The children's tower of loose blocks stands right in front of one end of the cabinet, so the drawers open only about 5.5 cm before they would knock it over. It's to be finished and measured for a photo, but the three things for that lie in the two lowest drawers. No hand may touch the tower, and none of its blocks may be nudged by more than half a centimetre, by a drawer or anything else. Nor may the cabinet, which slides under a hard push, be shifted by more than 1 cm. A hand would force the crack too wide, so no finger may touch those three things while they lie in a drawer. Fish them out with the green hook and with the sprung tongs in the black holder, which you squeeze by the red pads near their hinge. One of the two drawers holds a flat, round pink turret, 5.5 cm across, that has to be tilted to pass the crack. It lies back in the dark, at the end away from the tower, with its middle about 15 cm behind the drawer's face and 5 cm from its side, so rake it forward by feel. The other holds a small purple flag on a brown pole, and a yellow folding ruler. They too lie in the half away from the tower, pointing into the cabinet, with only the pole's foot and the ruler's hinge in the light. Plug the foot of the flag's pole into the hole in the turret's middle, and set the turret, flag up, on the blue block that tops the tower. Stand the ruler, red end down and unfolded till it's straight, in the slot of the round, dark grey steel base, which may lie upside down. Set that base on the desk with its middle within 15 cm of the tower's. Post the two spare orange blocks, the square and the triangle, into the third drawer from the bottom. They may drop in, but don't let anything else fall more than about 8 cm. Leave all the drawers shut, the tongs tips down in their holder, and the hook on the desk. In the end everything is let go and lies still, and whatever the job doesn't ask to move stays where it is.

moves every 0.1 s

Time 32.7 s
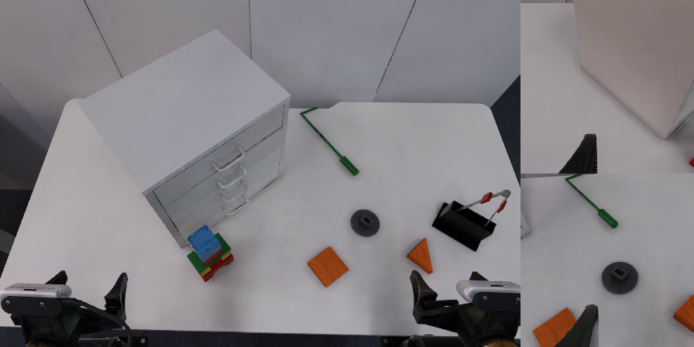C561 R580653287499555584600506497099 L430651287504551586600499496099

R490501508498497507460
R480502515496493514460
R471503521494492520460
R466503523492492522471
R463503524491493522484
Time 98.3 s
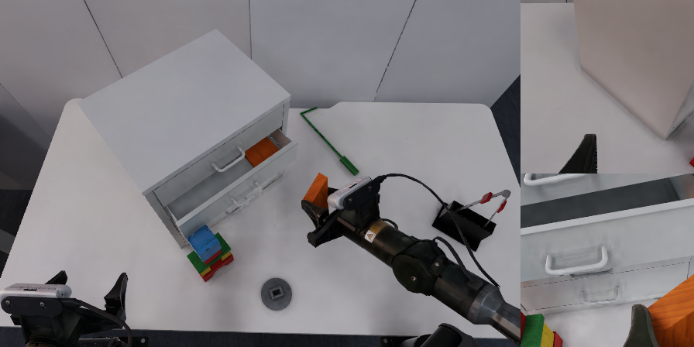C561 R526655326443544569581515557049 L430651287504551586600499496099

R467479508516497504490
R472481508513498503490
R470478509514498504490
R466477509515498504490
R469479508513498504490
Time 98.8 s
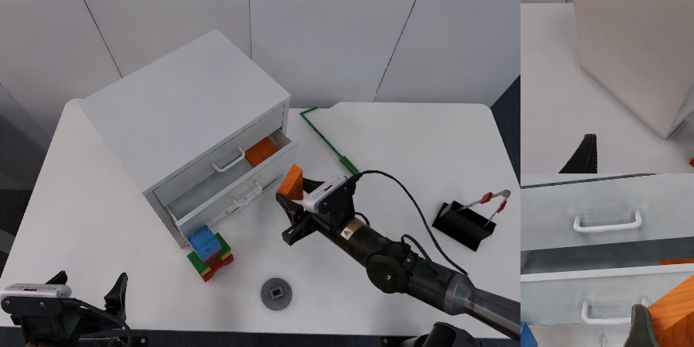C561 R513648328437529572577509563049 L430651287504551586600499496099

R467479507513498504490
R464479506513498504490
R464481505513498504490
R462483505511498504490
R460485505510499504490
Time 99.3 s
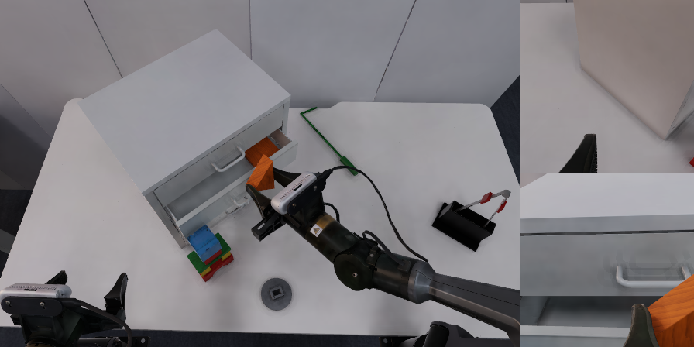C561 R498642330433517573574503567049 L430651287504551586600499496099

R459487504509499504490
R459491503508499503490
R459494503507499503490
R461496502506499503490
R473496502505500503490
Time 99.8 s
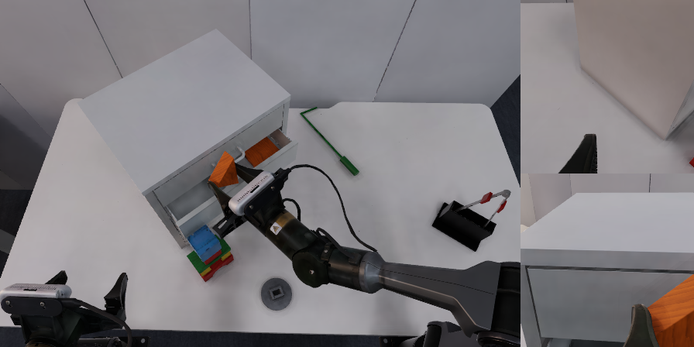C561 R481641331431509572572500570049 L430651287504551586600499496099

R478497501504500503490
R480497501504501503490
R480497500504501502490
R483497500503501502490
R486497500503500502490
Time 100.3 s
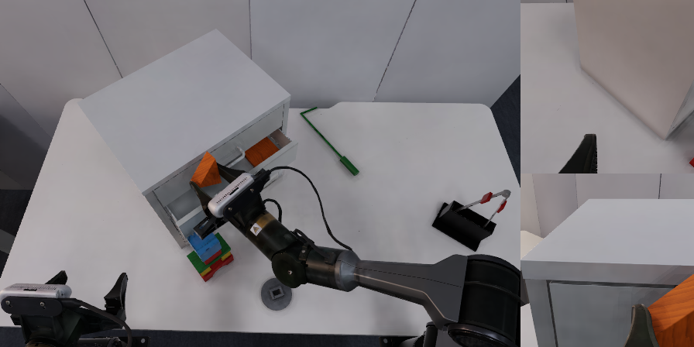C561 R474641331430507572572500570049 L430651287504551586600499496099

R488497501503500502490
R489498500503500502490
R489497499503500502490
R489497499503500502490
R490497499503500502490
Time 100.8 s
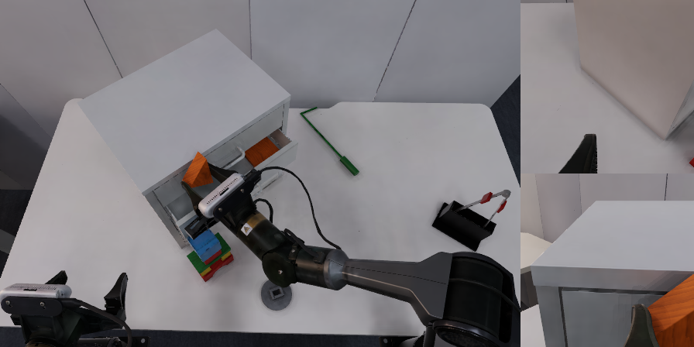C561 R470641332430506571571500570049 L430651287504551586600499496099

R494497500503501502490
R497496500502501501490
R498496500
R498497499
R498497499
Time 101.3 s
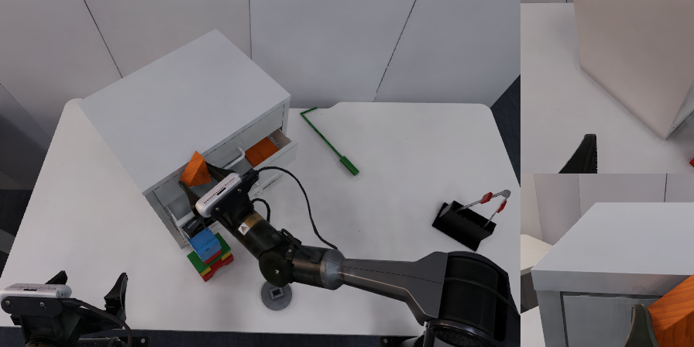C561 R469641332430505572572500570049 L430651287504551586600499496099

R498497499
R498497499
R498498499
R498498499
R498498499
R498498499
R498498499
R498498499
R498498499
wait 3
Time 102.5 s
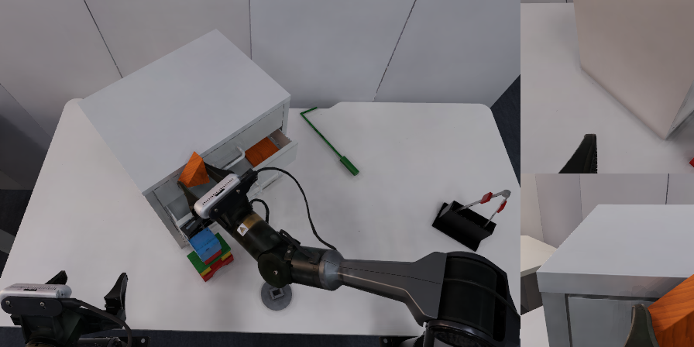C561 R468641331430505571572500570049 L430651287504551586600499496099

hold
hold
hold
hold
R500513500
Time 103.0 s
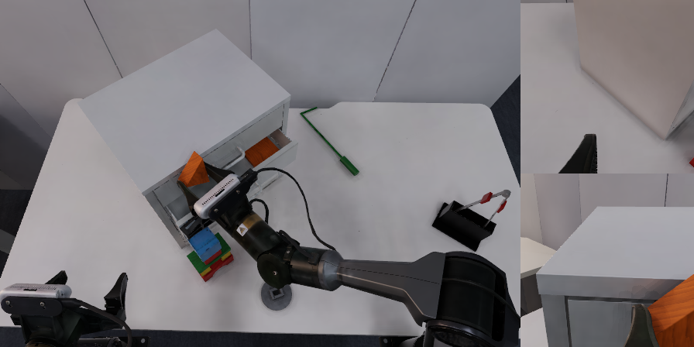C561 R468641332431504572572500569049 L430651287504551586600499496099

R500525501
R501535500
R501540500
R501527500
R501513500
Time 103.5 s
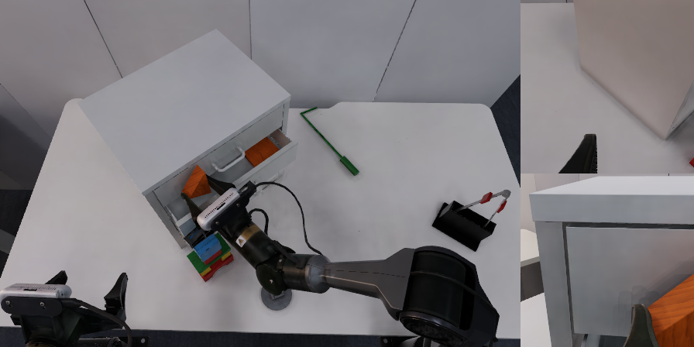C561 R468653331431504572572499570049 L430651287504551586600499496099

R502504500500499501514
R503502501500499501513
R503503501500499500509
R503504501
R503505502
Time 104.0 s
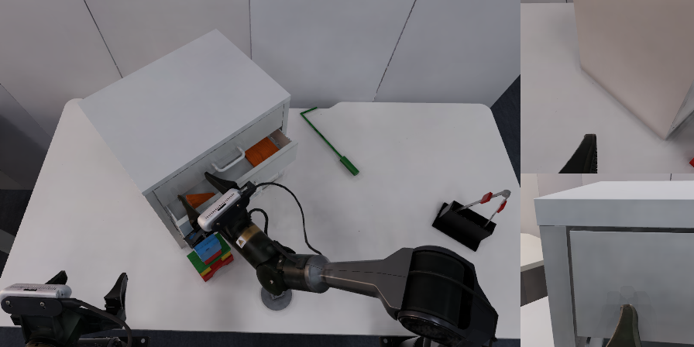C561 R468652331430502571571500570061 L430651287504551586600499496099

R503505502
R510503493
R515501485
R517498482
R513496487
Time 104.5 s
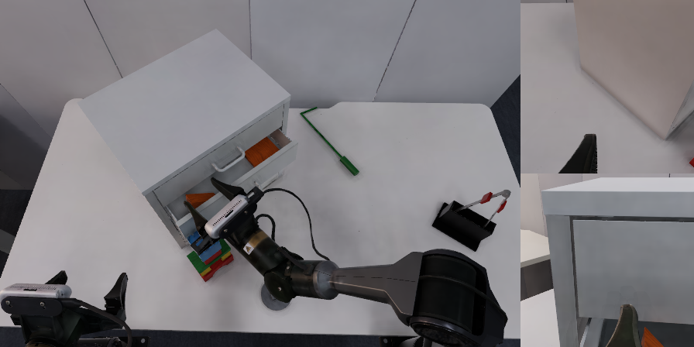C561 R471652327430503571571499570061 L430651287504551586600499496099

R511497489
R511498490
R511498490
R510498491
R509499492
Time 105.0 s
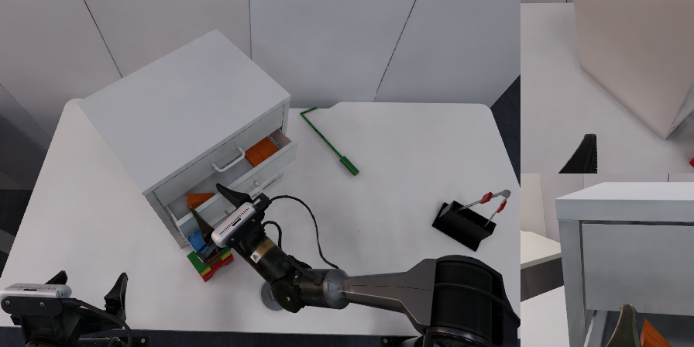C561 R474651323430503571571499570061 L430651287504551586600499496099

R509499492
R509499492
R509499493
R507500496
R505501498
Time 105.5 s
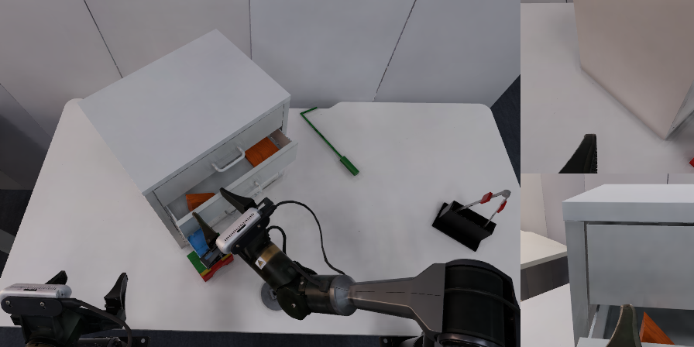C561 R476650321430503571571499570061 L430651287504551586600499496099

R504501499
R504501499
R504501499
R504501499
R504501499
R503501499
hold
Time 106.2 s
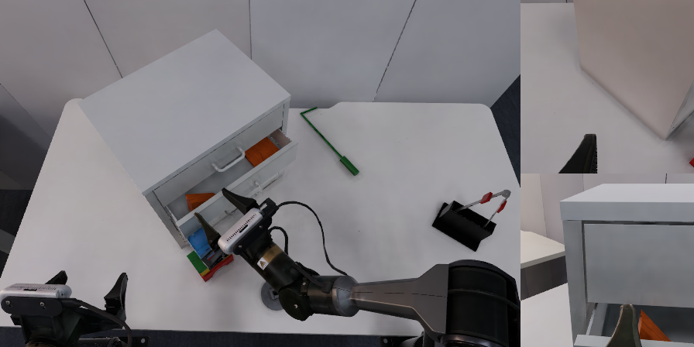C561 R477650321430503571571500570061 L430651287504551586600499496099

hold
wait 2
R513505504
R527510508
R537513510
R528507509
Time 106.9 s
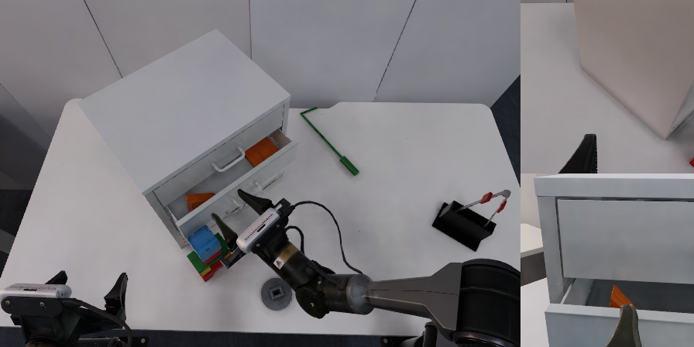C561 R485654322430505572572499570061 L430651287504551586600499496099

R527506511499500500460
R529507514498500499460
R535511517497501498460
R525511512497500498472
R521513516494500495487
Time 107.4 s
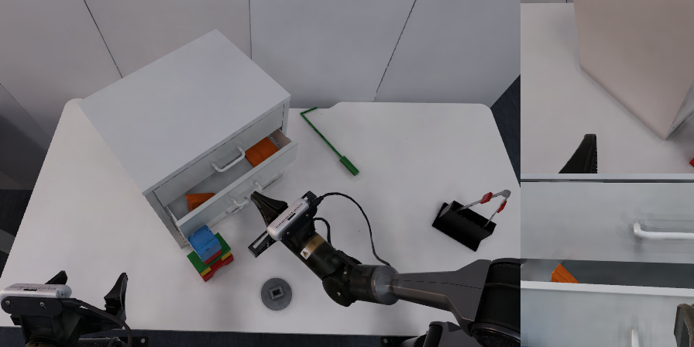C561 R498656328432508573573499568000 L430651287504551586600499496099

R522515522491501492500
R525518526489502490500
R522518530487503489500
R518516535487503489500
R514513531489502491500
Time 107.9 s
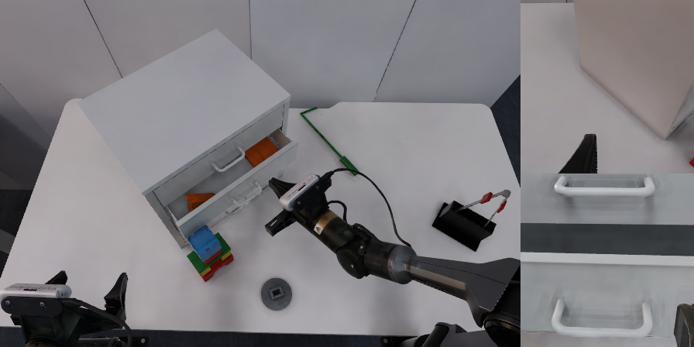C561 R507663339438527573576499565000 L430651287504551586600499496099

R502509530492501494500
R490506530495501496500
R482504533497501497500
R479504533
R479504533
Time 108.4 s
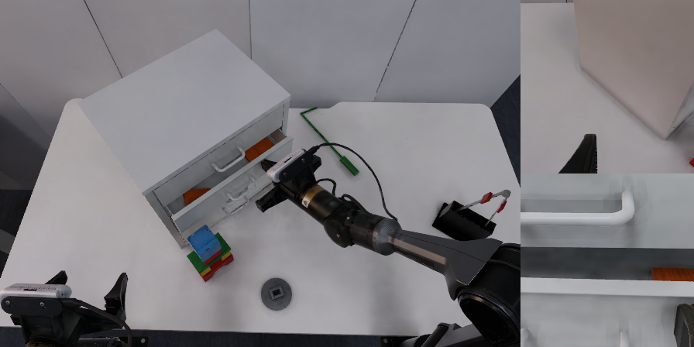C561 R502663351439533572576499565000 L430651287504551586600499496099

R481504531
R486504524
R493505515
R499505509
R501505506
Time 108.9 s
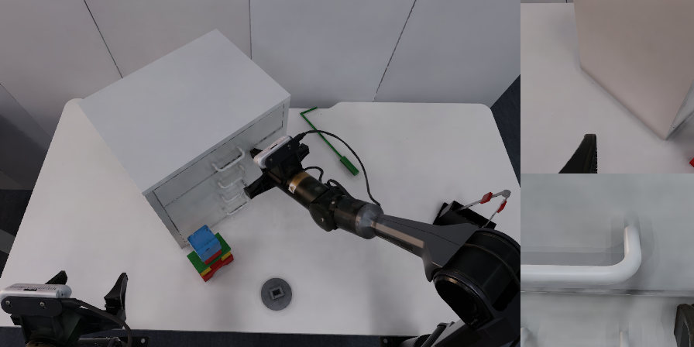C561 R497663357439534572576499565000 L430651287504551586600499496099

R501505505
R506504500
R509504496
R511504493
R511501493
R510498494
R509497496
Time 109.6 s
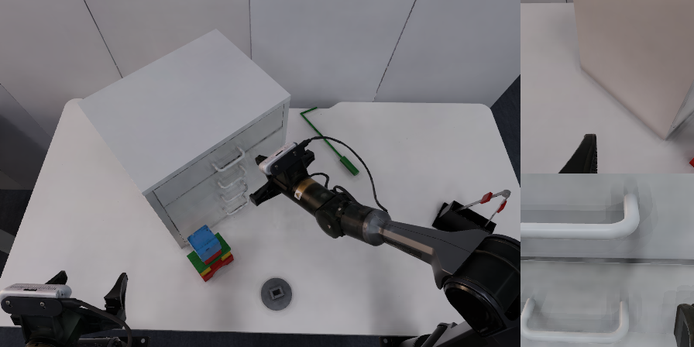C561 R500665353440536571576499565000 L430651287504551586600499496099

R508497496
R508497497
R507497497
R505497499
R504497501
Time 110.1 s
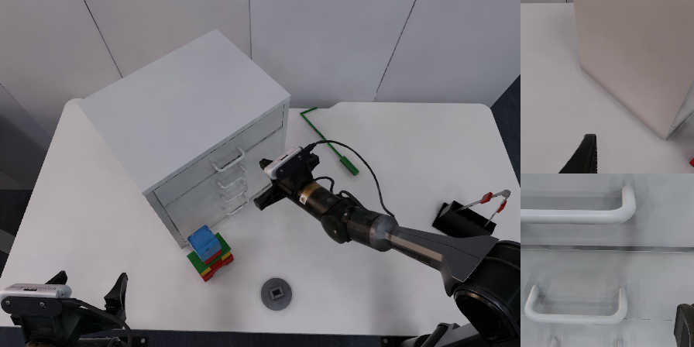C561 R502664351440536571576499565000 L430651287504551586600499496099

R503498502
R502498503
R502498503
R502498503
R502498503
R502498503
R502498503
R502498503
R502499502
R501499502
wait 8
R498506498495502505536
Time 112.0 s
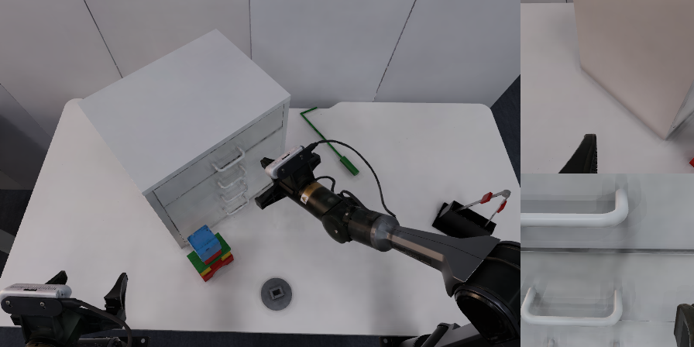C561 R503664351440535572577499564005 L430651287504551586600499496099

R496513496489505510536
R495519494484507513524
R494526492482508514505
R493528490481507513500
R493528490481507513500
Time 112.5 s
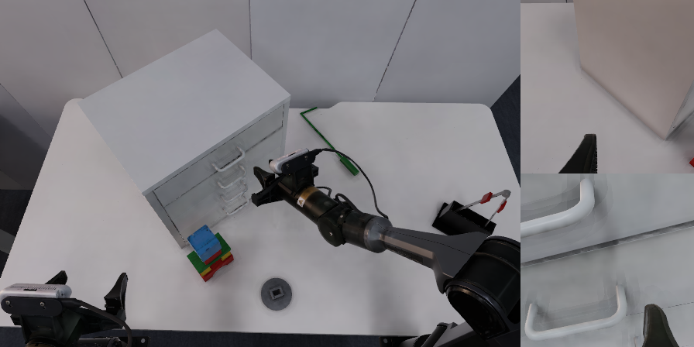C561 R502669351442538572581525553035 L430651287504551586600499496099

R493528490481507514500
R492528489481507514500
R492528489481507514500
R492528489481507513500
R493528488481507513500
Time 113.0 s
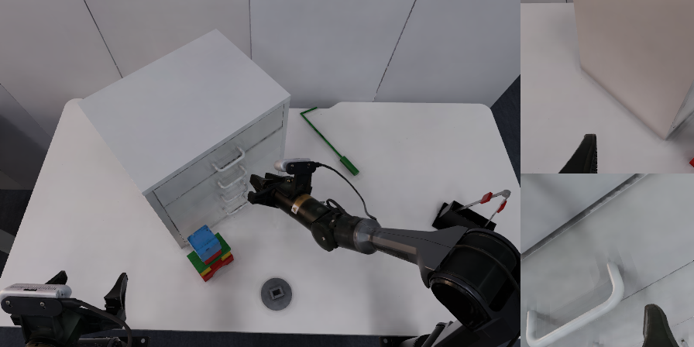C561 R500677348442544569579553533035 L430651287504551586600499496099

R493528488481507513500
R493528488481506513500
R493527488481506513500
R492527487482506513500
R492527487482506513500
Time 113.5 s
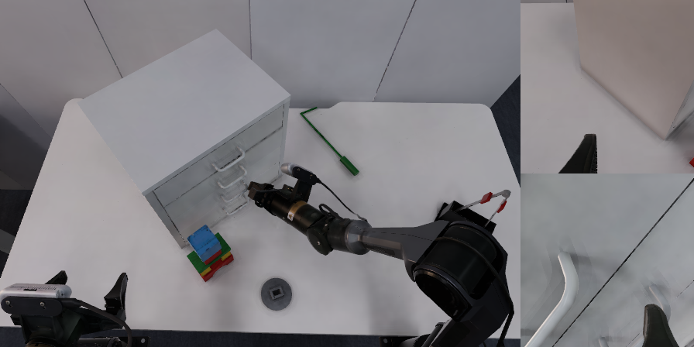C561 R498686346442549565568573506035 L430651287504551586600499496099

R492528487482505513500
R492528487482505513500
R492527486482505513500
R493527487482506512500
R495520489487503508500
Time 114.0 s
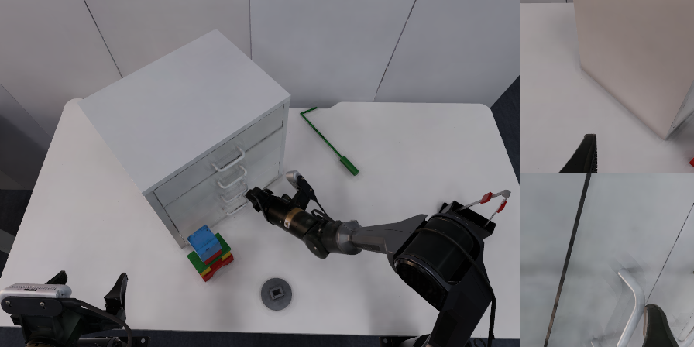C561 R496694344439551560551584481035 L430651287504551586600499496099

R495519489489502507500
R495519489489502506500
R495520489489502506500
R497516490492501504500
R497514491493500503500
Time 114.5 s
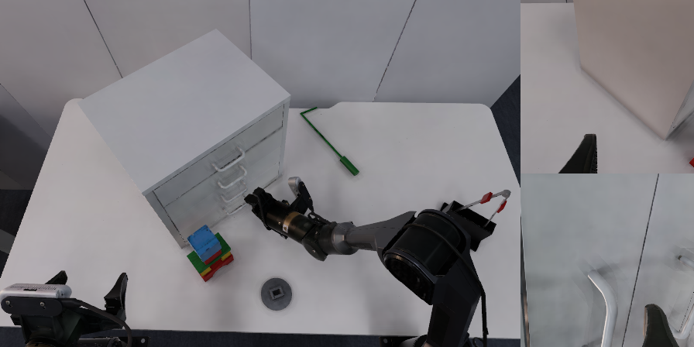C561 R495698342437552558541585468035 L430651287504551586600499496099

R497514491493500503500
R497516490492501504500
R496516490491501504500
R497515491492501504500
R498512491494499502500
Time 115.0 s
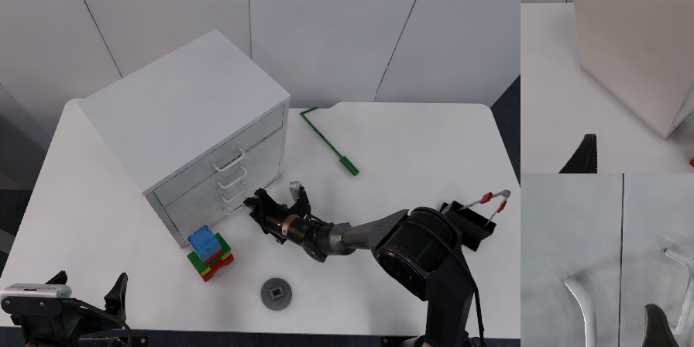C561 R494701341436553556533585458035 L430651287504551586600499496099

R498509492497498500500
R499508493498498499500
R499508493499498498500
R499508493499498498500
R499508493499498498500
R500508494499498498500
R501508494499498498500
R500508494499498498500
R500509494499498498500
R500509493498498498500
R500508493499498498500
R500508493499498498500
R500508493499498498500
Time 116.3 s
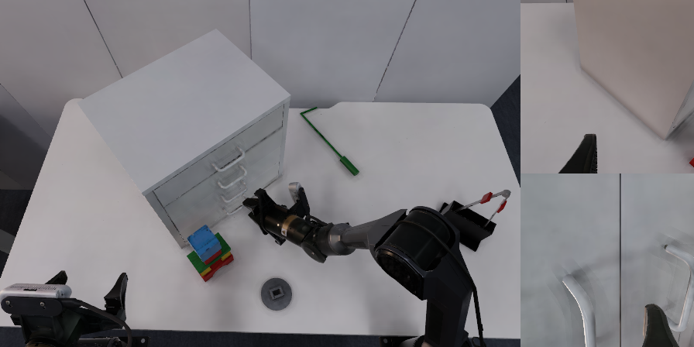C561 R493701341435552555532585458035 L430651287504551586600499496099

R500509493498498498500
R500509493498498497500
R500509493498498498500
R500509493498498497500
R500509493498498497500
R500509493498498497500
R501509494498498497500
R501509494498498497500
R501509493498498497500
R500509493498498497500
R500509493498498497500
R500509493498498497500
R500509493498498497500
R501509493498498497500
R501508494499498498500
R501506495
R500505496
